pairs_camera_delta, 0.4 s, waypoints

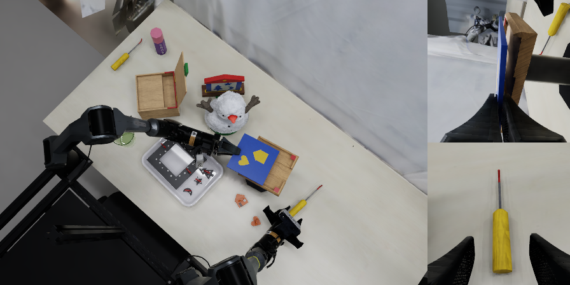R 270 249 1185, 61 -39 69, 66 73 -17, 50. L 72 30 1134, 95 31 -6, -4 30 95, 4. Camera 1273, 0 -24 -97

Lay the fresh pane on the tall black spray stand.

R: position x=+0 y=-1 z=+0 rotation rx=-0.1 ry=-0.5 rz=+0.5 grip=-1 | L: position x=+2 y=-1 z=+4 rotation rx=-0.1 ry=-0.8 rz=+0.4 grip=-4
